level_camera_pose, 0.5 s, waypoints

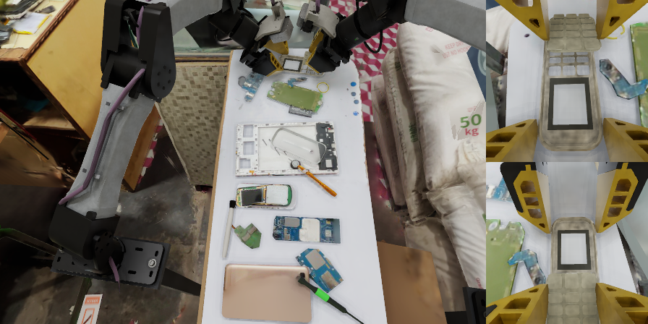R 120 495 525, -60 76 25, 28 -9 96, 36. L 51 527 552, 75 63 -18, -29 8 -95, 50. Camera 552, -7 88 47, 100 8 0
R530624381440576525528491596036 L513632388575563482471508405050

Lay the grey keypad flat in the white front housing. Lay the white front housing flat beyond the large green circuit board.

R529625382439576525529492595032 L513632388575564483471508405045
